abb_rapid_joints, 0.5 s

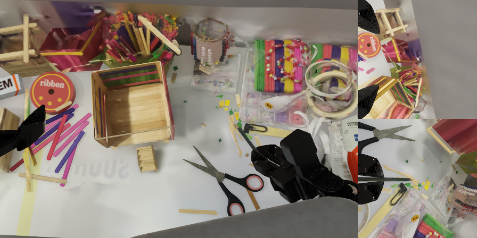R joints 18 -32 17 -129 -13 54 11, 334 -131 30, 50 39 -77, 62 -79 0, 7. L joints 22 10 29 -155 -13 71 -57, 368 323 250, 77 -26 -58, -32 -95 -1, 92. Camera 153 36 897, 28 2 -96, 6 -100 0
T_ROB_R: MoveAbsJ [18.3,-31.9,17.3,-128.9,-12.6,53.7,11.5], vmax, fine, tool0;
T_ROB_R: g_MoveTo 6.9;
T_ROB_L: MoveAbsJ [22.3,9.7,28.9,-154.8,-12.7,70.5,-56.6], vmax, fine, tool0;
T_ROB_L: g_MoveTo 92.4;

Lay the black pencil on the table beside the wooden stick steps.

T_ROB_R: MoveAbsJ [24.8,-20.5,9.7,-143.7,-24.4,70.7,11.3], vmax, fine, tool0;
T_ROB_R: g_MoveTo 0.0;
T_ROB_L: MoveAbsJ [38.9,9.7,38.0,-151.9,-0.7,46.5,-64.8], vmax, fine, tool0;
T_ROB_L: g_MoveTo 60.9;
